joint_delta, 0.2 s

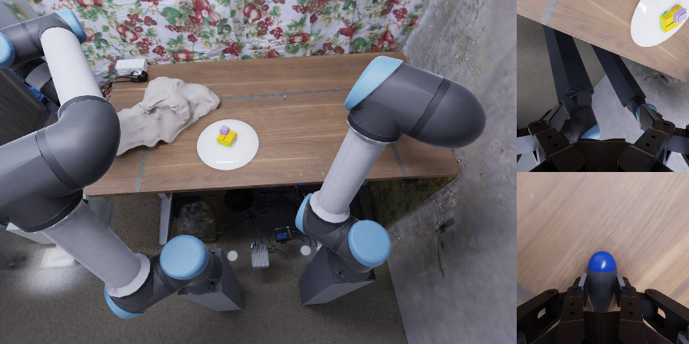R joints -218 -71 120 -139 -90 192, 472 -454 29, 0 0 -100, 77 64 0, 28. L joints -153 -71 72 -51 -111 7, 388 500 322, -37 -59 -72, 55 -76 35, 84. Camera -188 48 968, 50 -1 -87, -7 -100 -2

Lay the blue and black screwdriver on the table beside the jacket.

R500493497510500500472 L500500500500500500501
